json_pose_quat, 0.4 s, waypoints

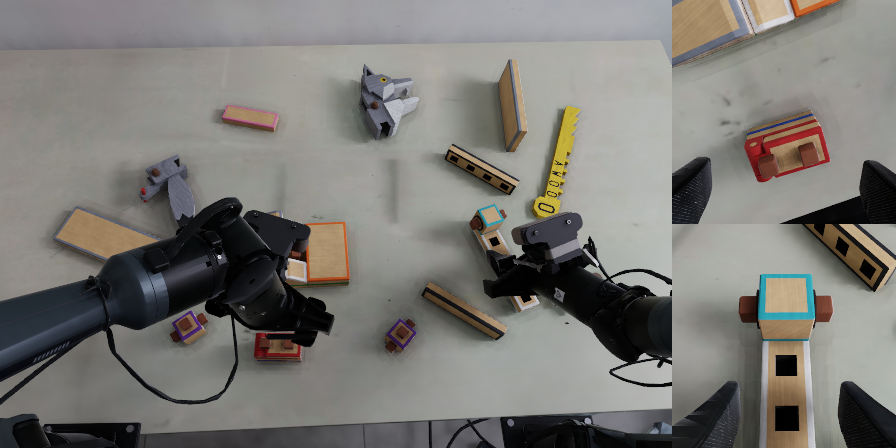R 278 -282 54, 67 23 -71, 32 -95 0, 52. L 167 61 113, 1 -8 -100, -34 -94 7, 84. Camera 4 0 717, 44 -3 -90, -2 -100 2
{"right": {"position": [0.278, -0.282, 0.054], "rotation": [0.064, -0.912, -0.149, -0.377], "gripper": 0.052}, "left": {"position": [0.167, 0.061, 0.113], "rotation": [0.037, 0.984, -0.174, 0.014], "gripper": 0.084}}

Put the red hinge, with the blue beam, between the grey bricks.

{"right": {"gripper": 0.054}, "left": {"position": [0.144, 0.060, 0.108], "rotation": [0.007, 0.998, -0.035, 0.052], "gripper": 0.085}}
